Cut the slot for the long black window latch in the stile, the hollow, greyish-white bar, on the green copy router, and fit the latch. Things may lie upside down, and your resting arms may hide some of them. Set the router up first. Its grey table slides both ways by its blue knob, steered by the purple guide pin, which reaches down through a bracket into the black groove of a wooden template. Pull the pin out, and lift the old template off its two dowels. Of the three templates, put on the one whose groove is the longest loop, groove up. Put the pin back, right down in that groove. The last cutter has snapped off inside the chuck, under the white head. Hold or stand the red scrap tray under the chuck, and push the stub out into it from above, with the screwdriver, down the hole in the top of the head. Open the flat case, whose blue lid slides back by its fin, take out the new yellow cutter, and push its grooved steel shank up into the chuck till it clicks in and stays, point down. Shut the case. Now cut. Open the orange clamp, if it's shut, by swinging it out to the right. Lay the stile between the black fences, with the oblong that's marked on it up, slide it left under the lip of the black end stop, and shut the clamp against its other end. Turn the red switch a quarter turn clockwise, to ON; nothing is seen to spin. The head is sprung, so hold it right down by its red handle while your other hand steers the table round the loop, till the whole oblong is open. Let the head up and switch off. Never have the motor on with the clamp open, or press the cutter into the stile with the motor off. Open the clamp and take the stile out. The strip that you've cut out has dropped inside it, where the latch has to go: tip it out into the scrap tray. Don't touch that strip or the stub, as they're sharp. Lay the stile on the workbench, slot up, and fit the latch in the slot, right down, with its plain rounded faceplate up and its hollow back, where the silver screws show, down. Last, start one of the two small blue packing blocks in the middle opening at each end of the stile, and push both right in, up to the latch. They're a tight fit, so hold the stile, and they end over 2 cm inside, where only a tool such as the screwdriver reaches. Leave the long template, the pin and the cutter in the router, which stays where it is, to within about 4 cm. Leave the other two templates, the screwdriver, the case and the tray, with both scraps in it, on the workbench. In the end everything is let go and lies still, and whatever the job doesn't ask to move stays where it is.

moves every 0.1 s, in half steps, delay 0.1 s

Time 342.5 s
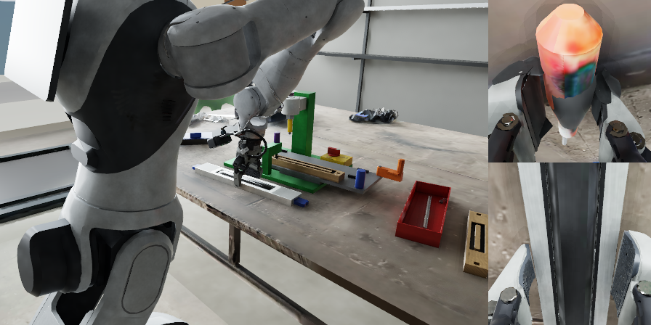C521 R505609490488599508564502577059e547487442 L423609577503599485590504543031e377492549

R499500498500500500460 L500500502500500500470
hold
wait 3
L500466498
L501432496502498500490
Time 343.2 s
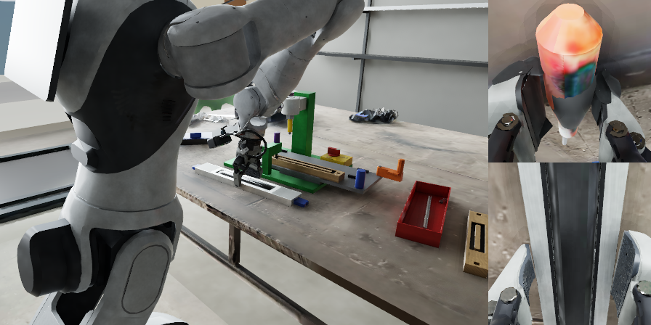C521 R505609490488599508564502577059e547487442 L423608577502599484590505543031e376492548

L517446482502490499490
L531476468501484496490e483486487
L520490460500482498490
L514492460502484500490
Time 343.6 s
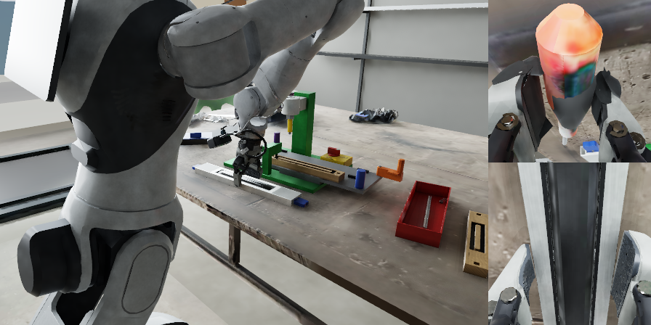C521 R505609490488599508564502577059e547487442 L425600572503599485586505551031e369492544

L522496452500482498490e503470497
L523500450502480500490e522450503
L513506450503480505490
L514510444501480502490
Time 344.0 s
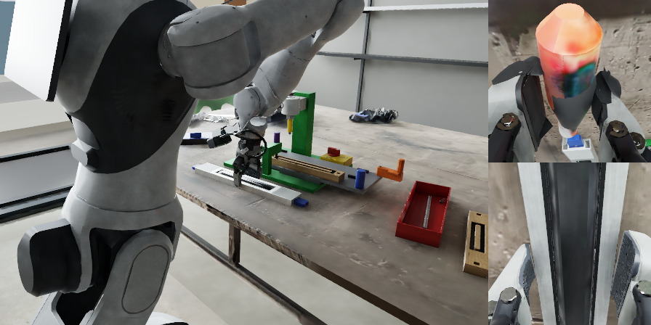C521 R505609490488599508564502577059e547487442 L429600563506599488577504564031e370486543

L518508445500480500490e521470505
L519506447500480502490e523474508
L514510446501480504490
L517510442501480502490
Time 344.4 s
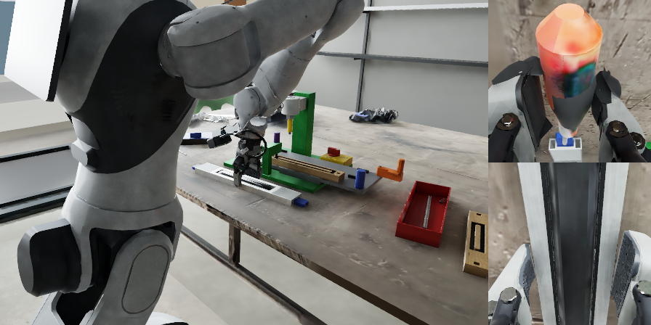C521 R505609490488599508564502577059e547487442 L433602552507599490565503576031e373482544

L511504464500488500490
L504500483
hold
hold
